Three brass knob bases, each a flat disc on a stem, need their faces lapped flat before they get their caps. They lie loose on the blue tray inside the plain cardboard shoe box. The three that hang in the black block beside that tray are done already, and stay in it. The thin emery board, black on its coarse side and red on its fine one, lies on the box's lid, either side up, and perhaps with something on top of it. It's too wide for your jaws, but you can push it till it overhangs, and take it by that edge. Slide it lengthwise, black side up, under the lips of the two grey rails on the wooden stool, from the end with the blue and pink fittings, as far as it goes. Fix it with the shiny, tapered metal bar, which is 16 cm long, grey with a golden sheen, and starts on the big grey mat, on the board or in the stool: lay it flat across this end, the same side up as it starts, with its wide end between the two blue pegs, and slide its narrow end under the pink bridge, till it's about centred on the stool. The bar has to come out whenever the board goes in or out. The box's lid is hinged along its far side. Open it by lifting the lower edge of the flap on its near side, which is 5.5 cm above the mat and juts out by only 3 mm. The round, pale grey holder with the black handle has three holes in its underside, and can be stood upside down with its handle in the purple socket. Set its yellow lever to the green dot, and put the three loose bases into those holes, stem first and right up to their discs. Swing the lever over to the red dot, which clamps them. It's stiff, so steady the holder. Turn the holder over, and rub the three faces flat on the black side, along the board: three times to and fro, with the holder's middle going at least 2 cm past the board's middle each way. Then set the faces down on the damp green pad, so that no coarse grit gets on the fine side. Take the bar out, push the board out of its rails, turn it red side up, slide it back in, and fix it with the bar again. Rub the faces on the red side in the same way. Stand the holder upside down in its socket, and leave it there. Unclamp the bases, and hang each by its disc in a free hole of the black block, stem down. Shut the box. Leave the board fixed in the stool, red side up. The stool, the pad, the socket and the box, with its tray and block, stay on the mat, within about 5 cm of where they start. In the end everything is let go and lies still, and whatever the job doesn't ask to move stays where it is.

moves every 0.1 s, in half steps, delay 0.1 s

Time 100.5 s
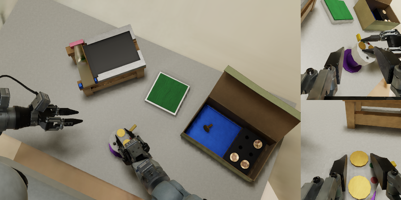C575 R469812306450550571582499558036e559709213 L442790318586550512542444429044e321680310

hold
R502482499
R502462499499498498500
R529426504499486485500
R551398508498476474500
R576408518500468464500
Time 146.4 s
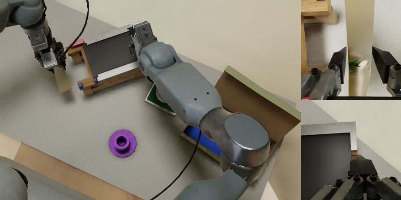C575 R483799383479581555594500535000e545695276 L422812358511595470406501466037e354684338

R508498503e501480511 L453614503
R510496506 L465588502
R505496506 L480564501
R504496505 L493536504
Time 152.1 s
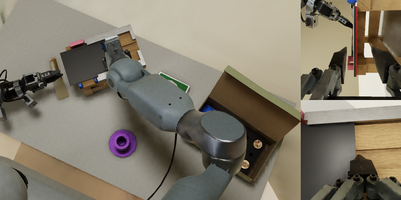C575 R462808375480581556594500535000e535702279 L424805357594500534500600498036e348721306

L545492523502500499480
L532494515500500500480e501504497
L513496509501500502470e496502493
L501494506502498499480
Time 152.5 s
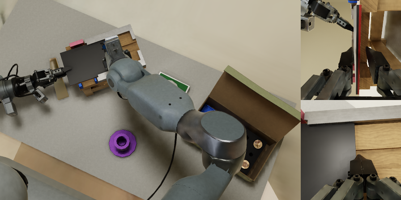C575 R462808375480581556594500535000e535702279 L432804360594500533500600499014e350721308

L496500502500498500491
L497502504
L497500504500500500495
L497500504500500500495
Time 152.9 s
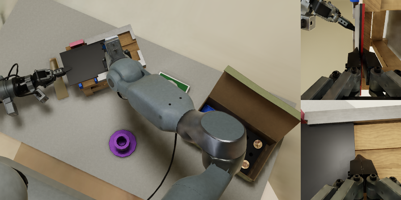C575 R462808375480581556594500535000e535703279 L432804360594500534501600499005e350721307

L497502504
hold
hold
hold
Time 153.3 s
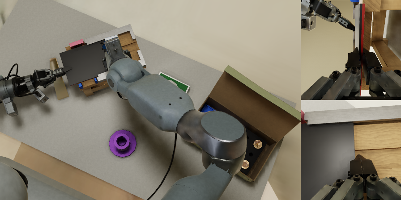C575 R462808375480581556594500535000e536702279 L432804360594500534501600499005e350722307

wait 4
R505478502 L486500498
R511456504 L472500494
R542444490502498499514 L456502488
R569448468503498501509 L452502484
R598470441502500499519 L451502482
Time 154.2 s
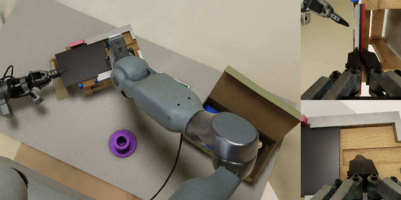C575 R467801373479581555594500535005e543698276 L427804359594500534501600499005e348721306

R603482423500498500513 L451502482
R605490415498496501522 L454502483e480500477
R608490420500498500516 L453502481e479500475
R603512423502498499521e553482405 L453498481499496503495
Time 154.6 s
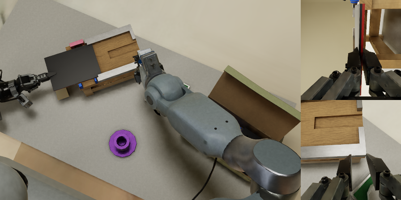C575 R490797358479581555593500536027e559690260 L418804355594500533501600499005e345720303

R597536426500498500515e538496410 L455494477
R571546441499500503514 L464470477499498507495
R553538463500502500507 L473448482498500510495
R526524481 L483422488479496508495
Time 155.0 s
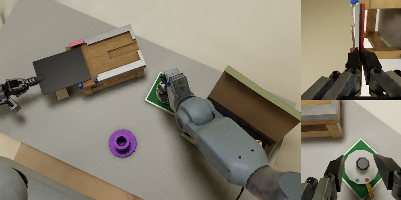C575 R507803345478580555593501537047e567688245 L409801352593505535495600498005e335712301

R510510493 L498410492461492506495e408362498
L512396492443488506495e419340498
L518390496432482507495
L522392494429482501495
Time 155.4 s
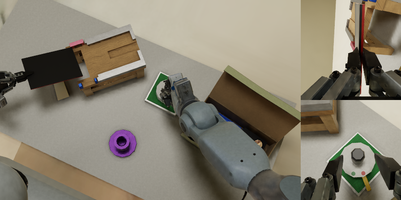C575 R509805343478581555593500536048e567688243 L405787353588527538487592464005e319684302

L526402489430482499495
L525424492434480492495
L522434496435478485495
L516458497437474480495
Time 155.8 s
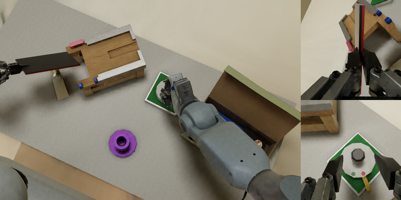C575 R509805343478581555593500536048e567688243 L406772354583546533498560420005e314658302

L511468504440470478495
L509486500439470476495
L507490501440470474495
L505502502440470469495
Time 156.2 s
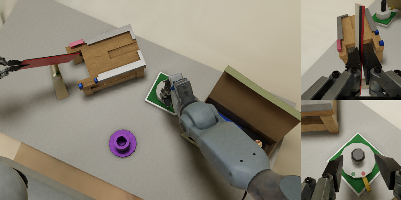C575 R509805343478581555593500536048e567688243 L407768356583546530526515405005e314654302

L504512500440472469495
L502524499439474467495
L500526500440474465495
L497536499440474465495
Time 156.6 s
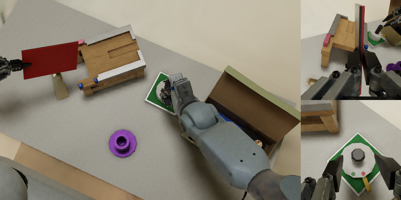C575 R509805343478581555593500536048e567688243 L407771357588537529543463417005e314662302

L497538499441474462495
L497548499440478460495
L497558499439482461495
L495570504440484460495
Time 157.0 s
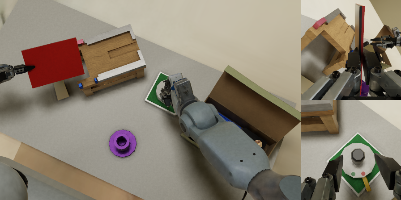C575 R509805343478581555593500536048e567688243 L408780356592524531537420452005e317678302

L495578504442486459495e538626473
L494574505450488467495e540616469
L488564512457488472495
L490542512473492482495
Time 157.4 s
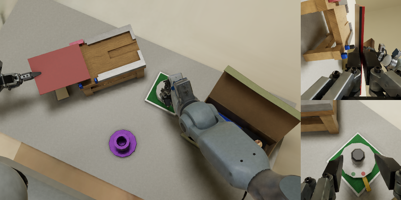C575 R509805343478581555593500536048e567688243 L409795354594510532513401492005e324700298

L495528509484496490495
L496510506493498495495
L500502504
L502496504
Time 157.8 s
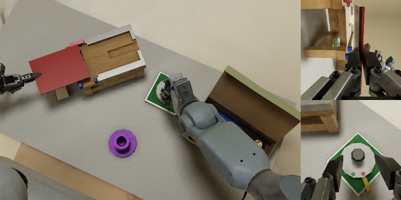C575 R509805343478581555593500536048e567688243 L408801355594507534507400503005e329708297

L501496502
L503496501
L503496501
L501496502
L503496501
L504500507499504498495
L505502511499508498495
L506506513500506500495
L504510509
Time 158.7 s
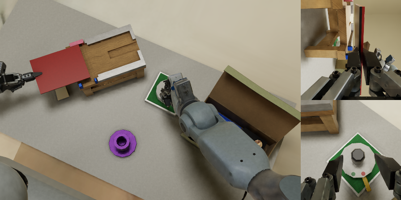C575 R509805343478581555593500536048e567688243 L408801356595507531506400503005e331710298

L503506501
L504508500
L503510501
L504508500
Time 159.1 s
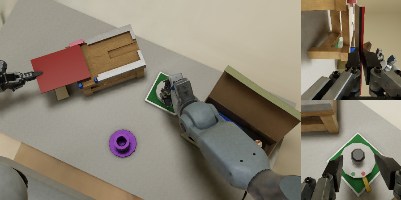C575 R509805343478581555593500536048e567688243 L408803357595507530507400503005e333712298

L503508501e513518489
L504510503499502498495e514522488
L502508504
L500508504
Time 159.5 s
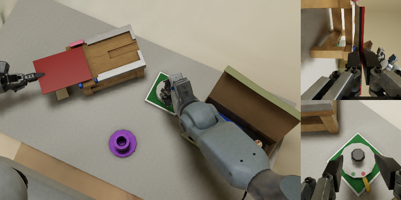C575 R509805343478581555593500536048e567688243 L409806357595507529506400503005e335715297

L502508504
L509504505501500497495
L513502505
L511500504
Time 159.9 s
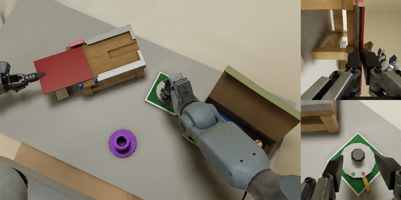C575 R509805343478581555593500536048e567688243 L409807357595506530505400503005e337718297

L513500503
L515502504501500497495
L515502504e513516496
L515502504
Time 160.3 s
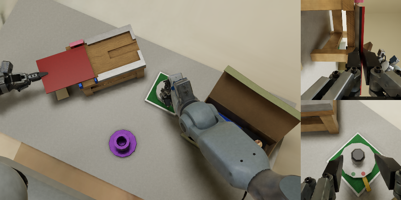C575 R509805343478581555593500536048e567688243 L412808358595505530504400502005e339719297

L511500508499500498495
L511500504
L513500505
L514500506501500497495
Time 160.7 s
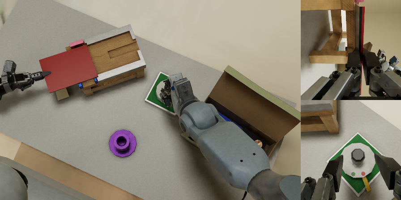C575 R509805343478581555593500536048e567688243 L414808359595504530504400502005e341721297

L513500505
L513502505
L513500505
L513500505499502498495
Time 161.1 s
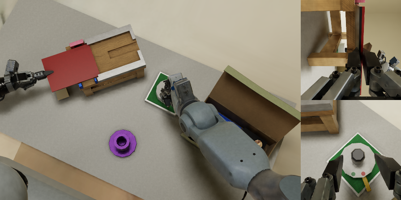C575 R509805343478581555593500536048e567688243 L416808360595503530503400502005e342722297

L515500504e515512499
L516500505501500497495
L512500505
L511502504
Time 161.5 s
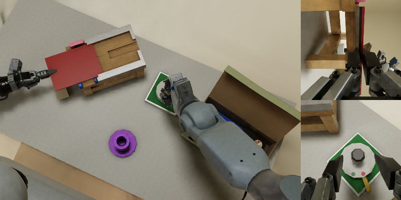C575 R509805343478581555593500536048e567688243 L418809360595502530502400502005e344724297

L512500507
L512500505
L506498504
hold
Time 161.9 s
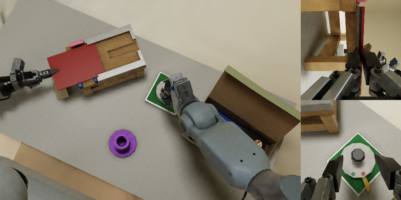C575 R509805343478581555593500536048e567688243 L420809361595501530501400501005e346725297

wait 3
L500500500499500498515
L500500500501500497515
L502500499500500500513
hold
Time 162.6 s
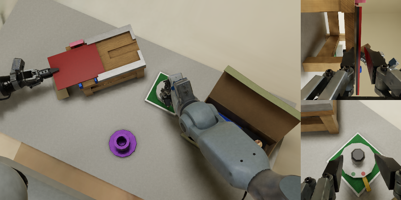C575 R509805343478581555593500536048e567688243 L420809361595501530500400501017e346725297

hold
hold
hold
L487502491498500505500
L474502484495500513500
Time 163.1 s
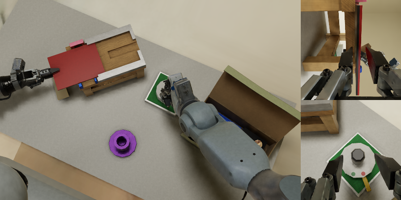C575 R509805343478581555593500536048e567688243 L420809361595502530501400502019e344723297

L463500478494500521500
L464496473493500521500
L484496477485500534492
L501500484483500546492
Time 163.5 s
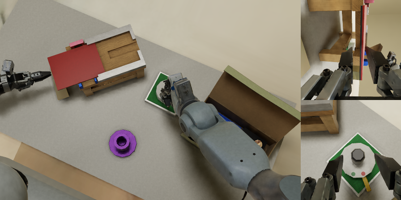C575 R509805343478581555593500536048e567688243 L411812358593522531520402508018e331711295

L514484488483502546489
L520488486481502547493
L526488489483500546490
L536486496485500543495
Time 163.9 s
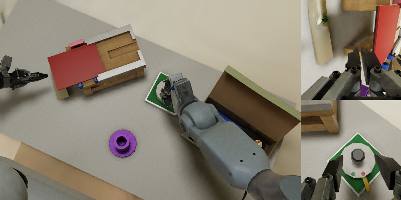C575 R509805343478581555593500536048e567688243 L408814357576560527556420521002e319691298

L552482506488502535500e501492511
L559482516490502529500
L571482523493500526500
L579482528494500523500
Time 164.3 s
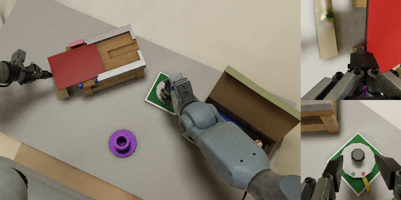C575 R509805343478581555593500536048e567688243 L413813357555581519576442529000e320690301

L584480530493500521500
L579482535494498521500
L578484533494498521500
L572488529494500521500
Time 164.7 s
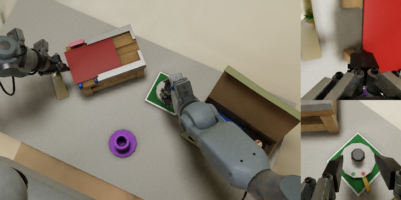C575 R509805343478581555593500536048e567688243 L427811362538591514585459533000e330701307

L552490524498500510500
L530492516
L505500506
L504500505
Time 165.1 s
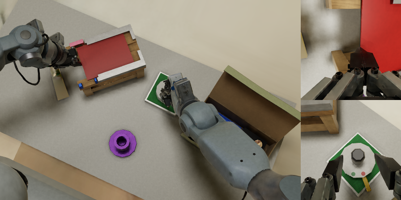C575 R509805343478581555593500536048e567688243 L435809365532594512588466534000e339708312

hold
hold
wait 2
L508500503
L513498503
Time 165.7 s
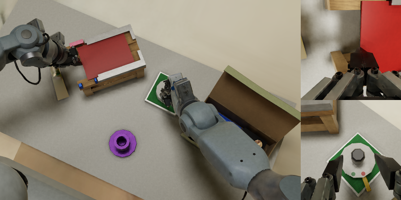C575 R509805343478581555593500536048e567688243 L436810366532594513588466534000e339708312

L510498502
L509500505
L512500505
L514500506
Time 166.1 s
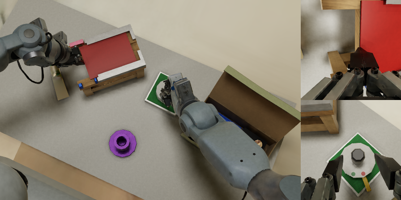C575 R509805343478581555593500536048e567688243 L438809366532594513588466534000e341709313

L512500505
L509500505
L509500505
L510500506
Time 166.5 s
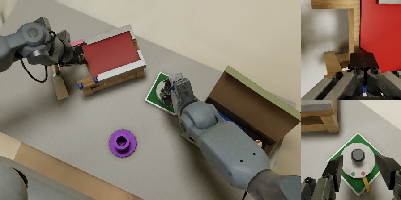C575 R509805343478581555593500536048e567688243 L440809367532594513588466534000e343711314

L506500504
L505498502
L505496502
L505496502
L505496502
L505496502
L505498502
L505498502
L488486495
L472474489
